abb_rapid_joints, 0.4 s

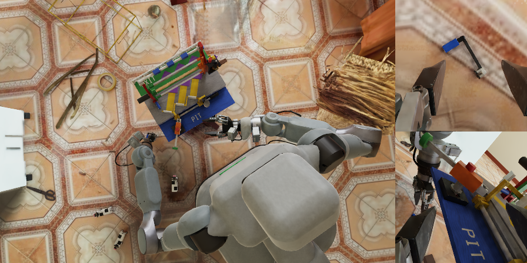R joints -93 46 2 119 -27 18 -4, 273 16 350, 54 83 -16, 69 -32 65, 70. L joints 62 -49 -4 -88 -82 43 -32, 412 286 77, 32 -13 -94, 16 -97 18, 54. Camera 223 91 1533, 4 -3 -100, -56 -83 0
T_ROB_R: MoveAbsJ [-93.3,46.4,2.4,119.3,-27.0,18.5,-3.6], vmax, fine, tool0;
T_ROB_R: g_MoveTo 69.7;
T_ROB_L: MoveAbsJ [62.2,-49.0,-3.9,-88.4,-81.8,42.9,-32.0], vmax, fine, tool0;
T_ROB_L: g_MoveTo 54.1;

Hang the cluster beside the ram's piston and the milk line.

T_ROB_R: g_MoveTo 70.0;
T_ROB_L: MoveAbsJ [54.8,-55.5,-2.4,-82.1,-99.9,40.5,-54.7], vmax, fine, tool0;
T_ROB_L: g_MoveTo 53.0;
